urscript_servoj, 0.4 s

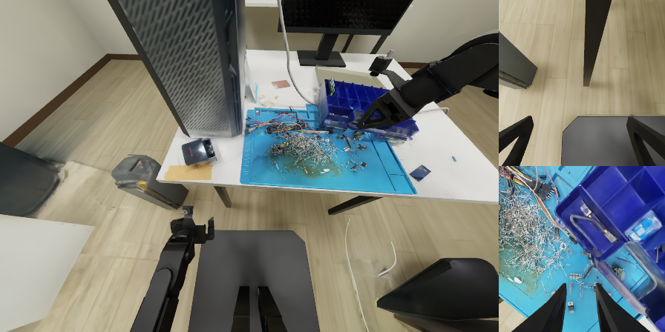R joints -98 69 105 -115 -96 -9 64, 503 -277 89, 20 24 -95, 60 -80 -8, 31. L joints -37 -5 0 111 4 1 -33, 309 222 -233, 65 0 -76, -1 -100 0, 99. Torso joints 120. Base. Camera 220 27 349, 50 0 -87, 0 -100 0
servoj([-1.7181, 1.1956, 1.8273, -2.0024, -1.6675, -0.1486, 1.1148]) # right
rq_move(176) # right
servoj([-0.6478, -0.0794, 0.0057, 1.9373, 0.0703, 0.0185, -0.5805]) # left
rq_move(2) # left
set_torso([0.120])
set_base([0.000, 0.000, 0.0000])

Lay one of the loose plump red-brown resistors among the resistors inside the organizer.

servoj([-1.7180, 1.1595, 1.8777, -2.0912, -1.6477, -0.3441, 1.1785]) # right
rq_move(178) # right
set_base([0.000, 0.000, 0.0001])
